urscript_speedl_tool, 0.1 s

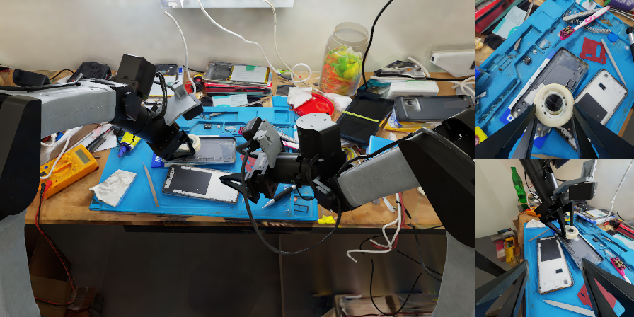R -9 611 474, -88 32 34, 36 2 93, 79. L -120 648 558, 50 82 28, 57 -7 -82, 50. Camera 703, 0 78 62, 100 1 0

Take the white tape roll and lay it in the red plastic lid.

speedl(in_tool([0.000, 0.000, 0.000, 0.00, 0.00, 0.00]), a=5) # right
rq_move(48) # right
speedl(in_tool([0.012, 0.045, -0.006, -0.49, 0.01, 0.53]), a=5) # left
rq_move(156) # left
